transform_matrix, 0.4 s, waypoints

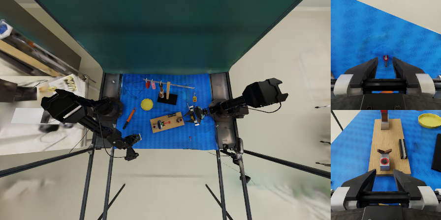R -75 -157 56, -23 84 -48, 96 26 -1, 37. L -237 256 32, 5 1 -100, -34 94 -1, 27. Camera -158 7 802, 20 0 -98, 1 -100 0
right matrix: -0.122 0.965 -0.233 -0.075 0.469 0.263 0.843 -0.157 0.875 -0.007 -0.485 0.056; gripper: 0.037
left matrix: -0.939 -0.341 0.045 -0.237 -0.341 0.940 0.011 0.256 -0.046 -0.005 -0.999 0.032; gripper: 0.027

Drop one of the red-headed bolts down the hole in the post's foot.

right matrix: -0.120 0.965 -0.233 -0.075 0.469 0.262 0.843 -0.157 0.875 -0.008 -0.484 0.056
left matrix: -0.931 -0.358 0.067 -0.229 -0.357 0.934 0.029 0.260 -0.073 0.003 -0.997 0.016; gripper: 0.026
